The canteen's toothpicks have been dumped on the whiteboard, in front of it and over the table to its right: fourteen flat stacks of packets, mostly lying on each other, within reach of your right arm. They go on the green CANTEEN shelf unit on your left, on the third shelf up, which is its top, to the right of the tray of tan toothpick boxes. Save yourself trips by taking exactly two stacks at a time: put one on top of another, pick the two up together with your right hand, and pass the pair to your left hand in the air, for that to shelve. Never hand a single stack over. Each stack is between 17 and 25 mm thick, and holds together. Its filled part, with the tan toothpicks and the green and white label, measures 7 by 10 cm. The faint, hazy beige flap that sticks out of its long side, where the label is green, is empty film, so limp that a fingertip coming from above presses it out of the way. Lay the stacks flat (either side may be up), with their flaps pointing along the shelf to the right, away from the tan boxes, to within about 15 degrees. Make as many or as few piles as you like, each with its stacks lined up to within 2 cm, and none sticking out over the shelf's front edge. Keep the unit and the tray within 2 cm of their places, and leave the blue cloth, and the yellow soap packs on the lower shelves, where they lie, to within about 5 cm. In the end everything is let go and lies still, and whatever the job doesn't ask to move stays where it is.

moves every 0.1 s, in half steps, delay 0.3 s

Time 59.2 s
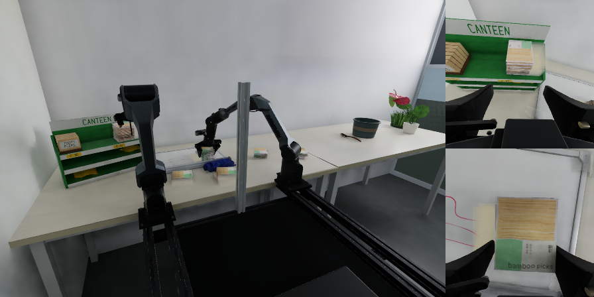C522 R477626549483595527585501553087 L393568497449563559576502564095

R504472500499500498485 L606536511478574499500
R511442491500492500485 L616538508477578498500
R516412480501484502485 L619538506477580498500
R531406459503460505492 L623534504481582496500
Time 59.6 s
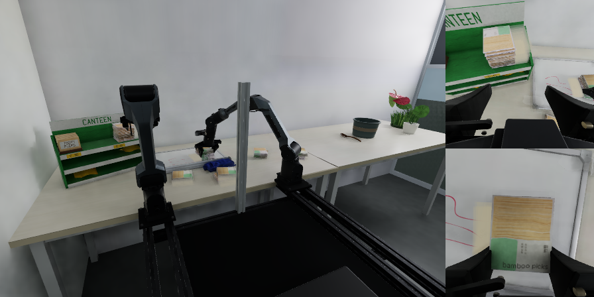C522 R477626549483595526585500553071 L404574499466570563591507541099

R544414442505438508492 L624532505482584494500
R555434430505424508492 L625524504487584491500
R558448426507418512490 L626514506492586491500
R556450427508416514490 L626504506500586488500
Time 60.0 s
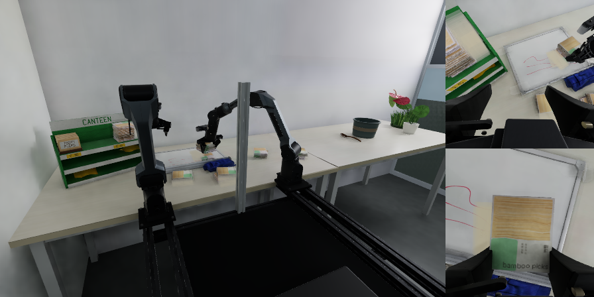C522 R481617543481595523576500565069 L422580500495578562600509497099

R556448427508416514490 L628498505503586486500
R553446427508416514490 L629492502508584486500
R556448423508416514490 L629488502511584484500
R557454422506418513490 L623484501513580483500
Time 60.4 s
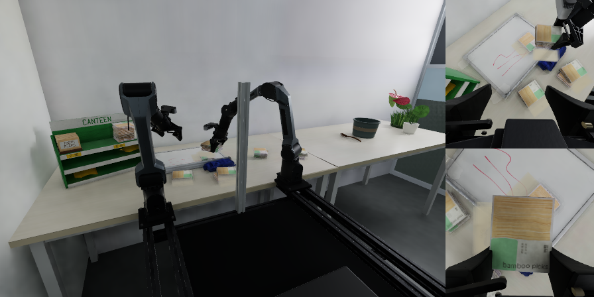C522 R492610529469595510539503592069 L442585500526581552587503451099

R557458424505422511490 L616480501513576483500
R541464441503440508490 L589480499511558484500
R530470458501458506490 L566480499509542487500
R514478477500478504490 L537484498505524490500
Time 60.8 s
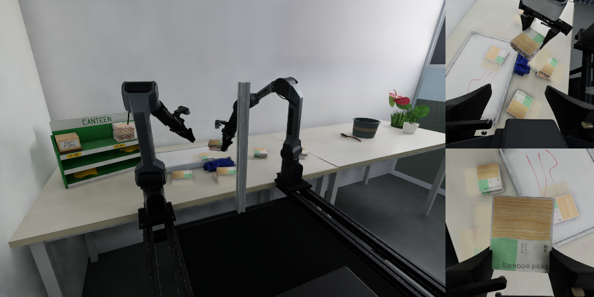C522 R501604517462592495493502600069 L461585500552577538558501418099

R507484489499490506490 L520484502503512493500
R502488496 L512486500503506493500
R501488497 L510486501501504494500
R501488497 L509486499501504494500
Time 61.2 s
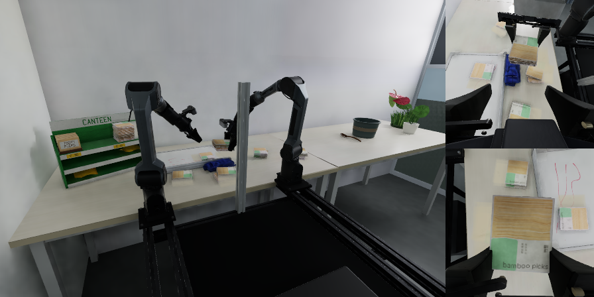C522 R506601511462592487470501595069 L470585500562574528539502408099

R501488497 L509486499501504494500
R499490498 L507488500501502494500
R499494498 L504492502
hold
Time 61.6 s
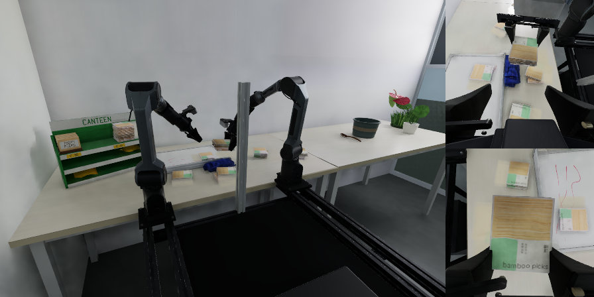C522 R506600511461591487469501595069 L471584500563573527538502407099

hold
hold
hold
L511504503498502501500
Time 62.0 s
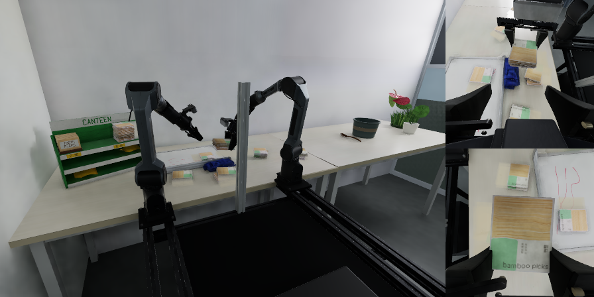C522 R506599510460591486469501595069 L472583500564571527537502407099

L523506507
L560514517498508504500
L587522526496510505500
L599534535497510507500
L598544536497508507500
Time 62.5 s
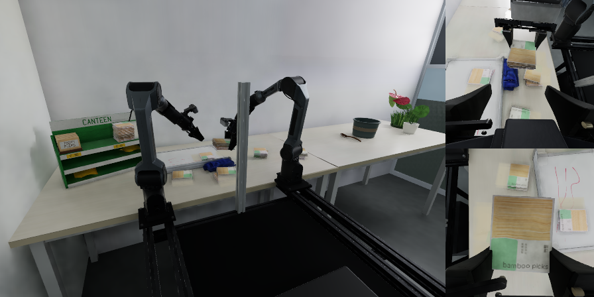C522 R506599510460591486469501595069 L475583500565572525534501406099

L576554530499502506500
L554560525
L531552519
L520544516
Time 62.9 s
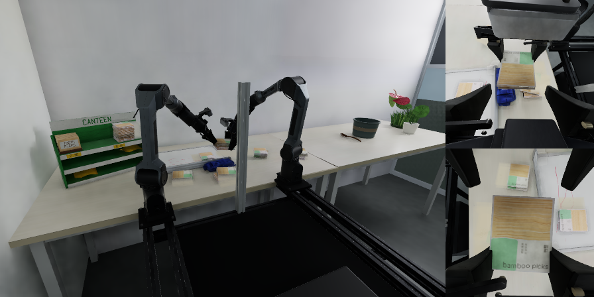C522 R506599510460591486469501595069 L491589504565574517526499404099

L508528509504498502492
L502518503502498503492
L498510501501498502485
L497508499501498502485
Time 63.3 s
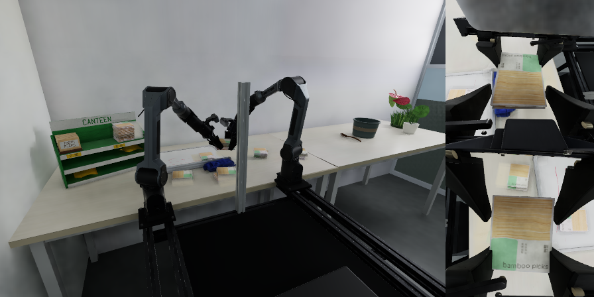C522 R506599510460591486469501595069 L497596507565574518527499404098

L497508499501498502485
L497508499499498503485
L497508499499498503485
L497506499499498503485
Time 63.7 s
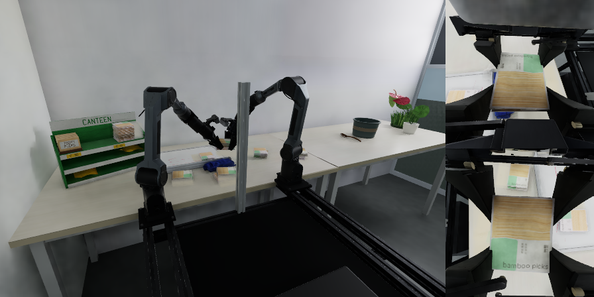C522 R506599510460591486469501595069 L497597507565574518527500404078

L497506499499500503485
L498506497499500503492
L499506498499500503492
L499506498499500503492
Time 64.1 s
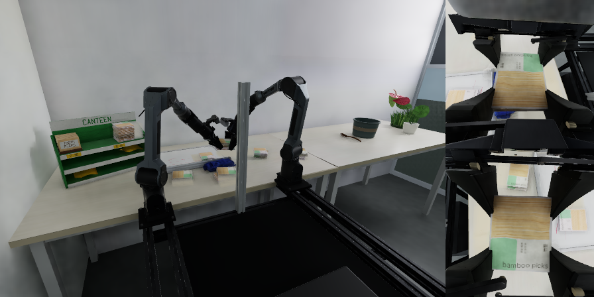C522 R506599511460591486470501595069 L497597507565574518527500404070

L499504498
R498500501500500500532 L499504498
R498498501500502500532 L499504498
R498500501500502500521
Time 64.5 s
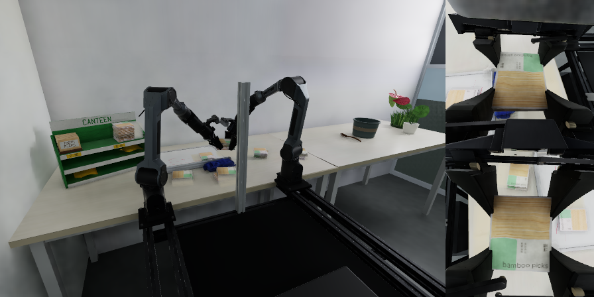C522 R507599511460591486470501595069 L497597507565574518527500404070

R503504501 L502486503
R503506498 L505482504503500493490
R503506498 L505482504503500493490
R503506501 L503484505
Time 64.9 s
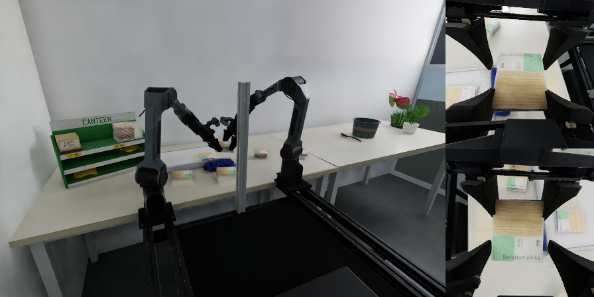C522 R506598511459590487470500595099 L496600507562576517527500404070

R503504498 L491474501
R503504498 L478462495
R518506506499506498500 L445434487502496499490
R532506513499514498500 L417412481503490501490
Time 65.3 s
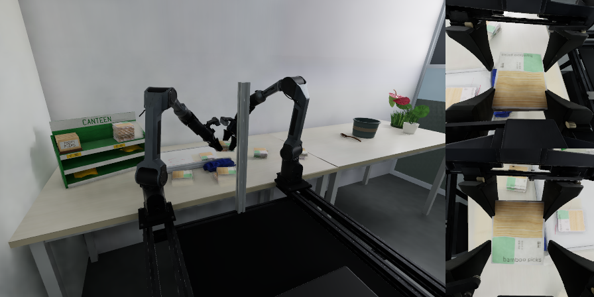C522 R506598511459590487470500595099 L497600507563575518527499404070

R570506529498532497500 L388418480501466502490
R602506547498550497500 L371436479500444500490
R627508560500564496500 L365460481501426497490
R638506567500570496500 L362476487502418499490
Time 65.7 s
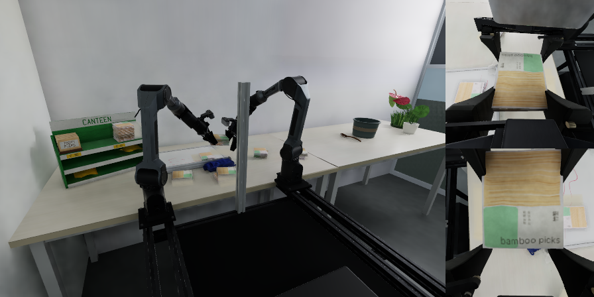C522 R509599511459591488474502597099 L488588505563574522531502405070

R645506570499572494500 L361480493504414500490
R647506569499572494500 L360478495504412500490
R649508565499570494500 L359478494504410500490
R650508562499570494500 L356478493506410501490
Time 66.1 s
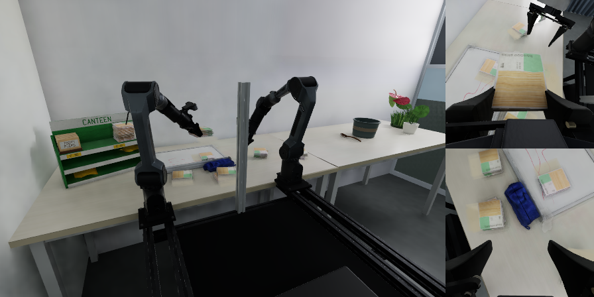C522 R529600520459591500510504599099 L467579502552573545564501423070

R650506559499570494500 L354476492506410501490
R650506559497570495500 L353474491507410500490
R651506561497570495500 L353472491507410500490
R653506567497570495500 L353470491508410502490
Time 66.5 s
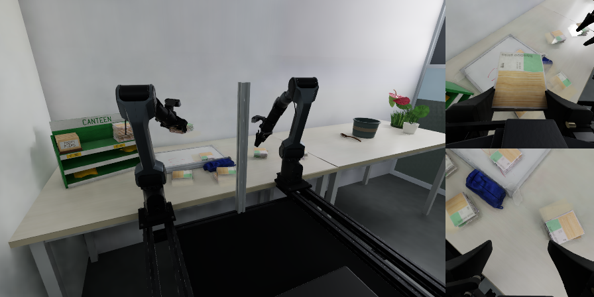C522 R553601531465592516550504587099 L446575500526571565592502461070

R654506569497572492500 L353468488509412504490
R656506568497572492500 L353462491512412504490
R655506566497572492500 L358452492515416505490
R656504565499572494500 L363448496518420506490
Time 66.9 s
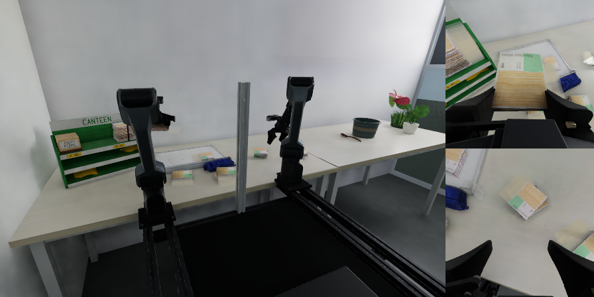C522 R577602541475593525580506560099 L424572497493572569600501509070

R652504563499570494500 L394460500513440506490
R648504559499568494500 L423472501508456505490
R615502544499552494500 L455484504503478505490
R586502531500538496500 L475488506503490505490
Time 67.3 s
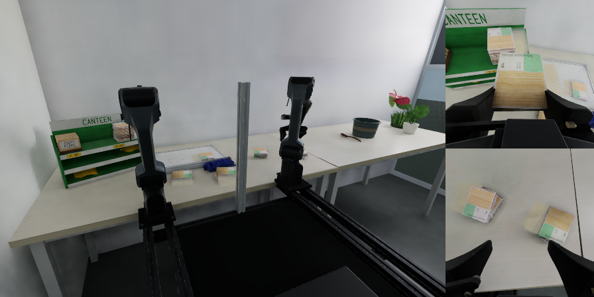C522 R600603551489595530597504523099 L403567494461569561585500553070

R548500517500520496500 L486490508504498507490
R527500509500510496500 L489490509503500505490
R518500506 L492492510503502505490
R515500505 L492492510503502505490
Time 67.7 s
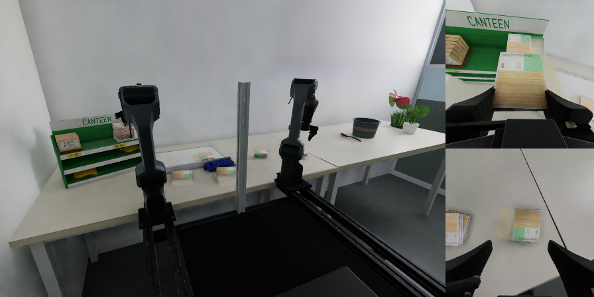C522 R617604558499595531600503495099 L397566494453569555576499565070

R513500506 L494492509503502505490
R510498505 L496490509503502505490
R509498504 L497492507
R507500503 L499494506
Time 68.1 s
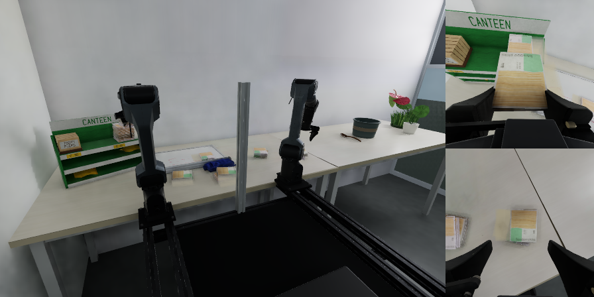C522 R618604558500595530600502492099 L396566494452568555575500566070

R506500501
hold
hold
hold
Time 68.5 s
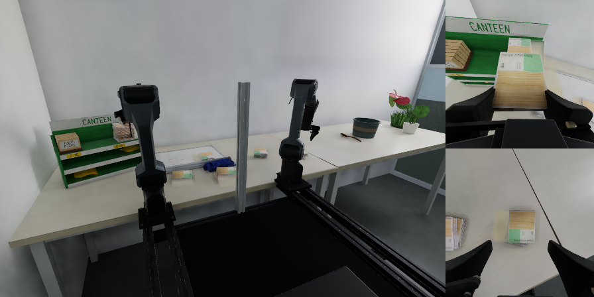C522 R619604559502595530600501492099 L395564495451567556576501565070

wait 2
R500516500 L490502511
R501534502 L481502522
R501570502 L455502549501502502490
R499600498498500501500 L439502571
R497604499 L424502590504504502490
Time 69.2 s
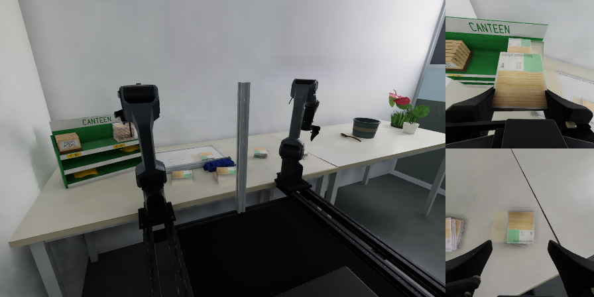C522 R620605559502595531600500491099 L394565496451567556576501565070

R497596499 L419502598
R497572499 L430512584
R497554499 L442522569
R494530499501502502492 L467526542
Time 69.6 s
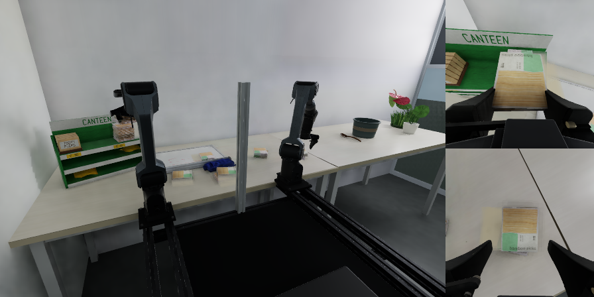C522 R620619559503595530600500491099 L384566508451566557576501565070

R494516499501502502492 L483526522503502501490
R495506496499500503485 L495514508503502501519
R494506494499500503485 L498504501503500501519
R491506494498500501485 L502506496500500500513
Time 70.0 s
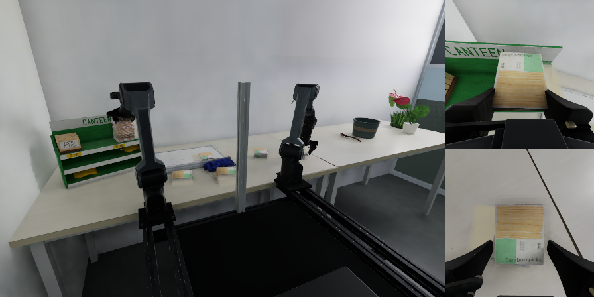C522 R621627560503595531600500491094 L375570518451566557577501564070

R491506494499500503485 L502512492
R492504495499500503485 L504512491
R493502497498500501485 L504514491
R495502496498500501485 L504514491
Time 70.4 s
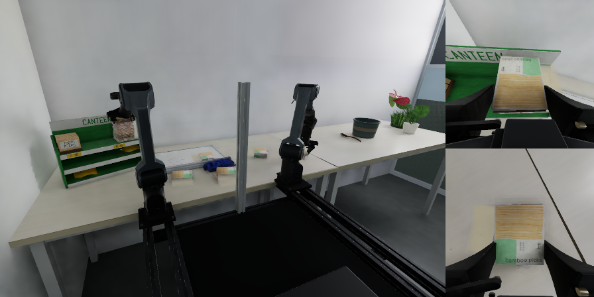C522 R621627560503595531600500491074 L374569520450563560577500564087

R496502498498500501485 L504512491
R498502497498500501492 L503508493
R498502497498500501492 L501504494
R498486497498500501492 L501502497
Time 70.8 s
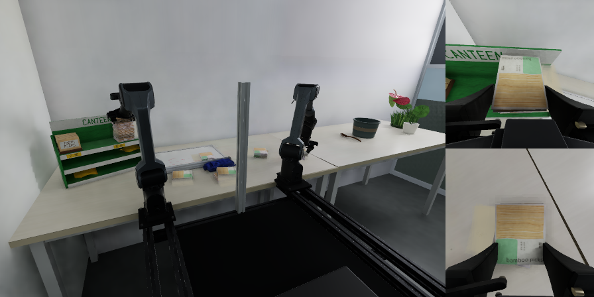C522 R621627560503595531600501490069 L374570520451564559577500564087

R496468498 L501504497
R484442493 L509492487
R475416494502496499490 L518482479
R438420487505494497490 L540456451
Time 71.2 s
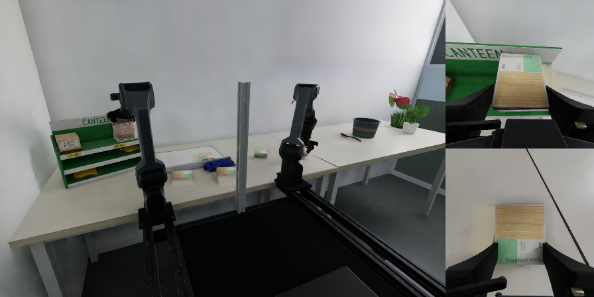C522 R620627559502595531599501490069 L374571519451564559577501564087

R400436475505490497490 L561438431
R373460464503490498490 L581440414
R368474462502490499490 L590450406
R401480474503492498490 L573470424
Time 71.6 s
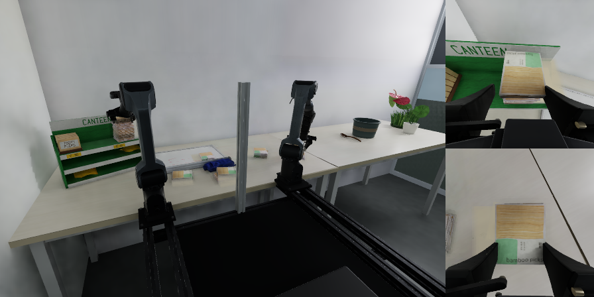C522 R613618556501596530600502492069 L377566514450565558576501564087

R436480488507496496490 L551484447
R474480504510498496490 L527492476
R494482513510500496490 L514498492
R503484517510500496490 L506500501
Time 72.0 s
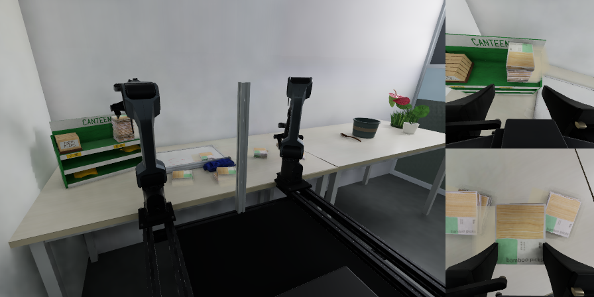C522 R592615548498596527600503498069 L390558499451564559577500564087

R505484516510500496490 L504500502
R505484516508500497490 L504500502
R505484516508500497490 L504498502
R504486514508500497490
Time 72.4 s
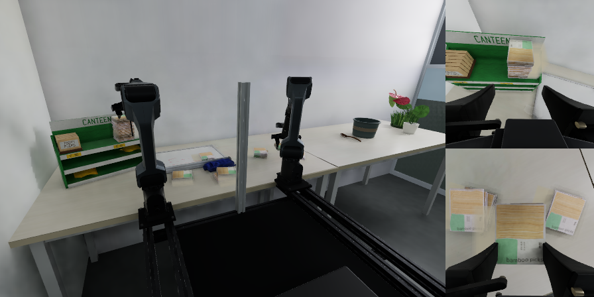C522 R590615547498596527600502498069 L392557497450565558576500565087

R506488513505500497490
R504492510
R501496506
hold
